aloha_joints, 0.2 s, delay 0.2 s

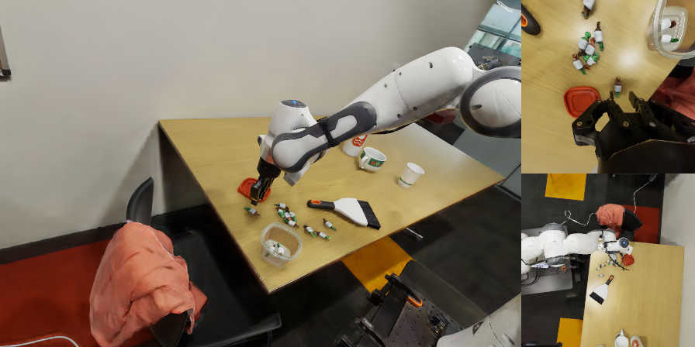R joints -4 45 2 -100 -4 145 -13, 654 -13 67, -1 0 -100, -24 97 0, 40. Camera 294 626 662, 43 -71 -56, -70 -65 29
[-0.063, 0.787, 0.040, -1.741, -0.075, 2.534, -0.235, 0.46]

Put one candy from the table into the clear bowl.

[-0.060, 0.869, 0.035, -1.697, -0.080, 2.580, -0.235, 0.47]
